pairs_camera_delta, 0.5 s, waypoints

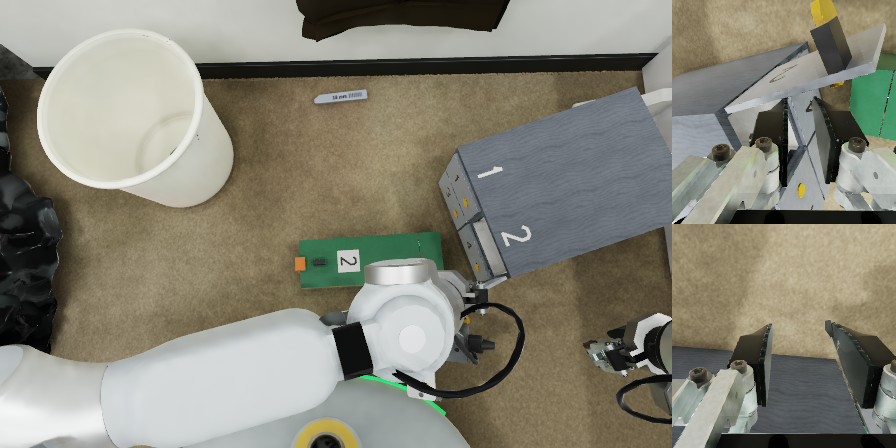R 376 166 625, 7 19 98, -92 40 -1, 40. L 197 95 658, 48 0 88, -87 5 48, 19. Camera 860, -7 -19 -98

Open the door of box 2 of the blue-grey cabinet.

R: position x=+0 y=+0 z=+0 grip=-1 | L: position x=+34 y=+37 z=-17 rotation rx=-0.4 ry=+0.3 rz=+0.5 grip=+1
